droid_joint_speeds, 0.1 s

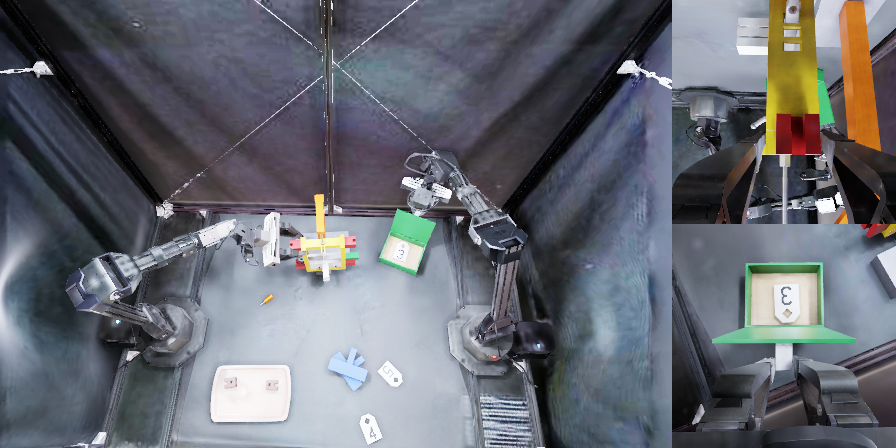R joints -72 26 -16 16 97 -139, 374 -281 127, -37 14 -92, 37 93 -1, 16. L joints 43 -6 30 127 -36 73, 217 76 198, 7 -77 -64, 100 9 0, 42. Camera -241 -32 1236, 45 1 -89, 2 -100 0

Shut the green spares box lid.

[0.17, -0.34, 0.40, -0.22, -0.39, 0.14, 0.80, 0.00, 0.00, 0.00, 0.00, 0.00, 0.00, 0.99]
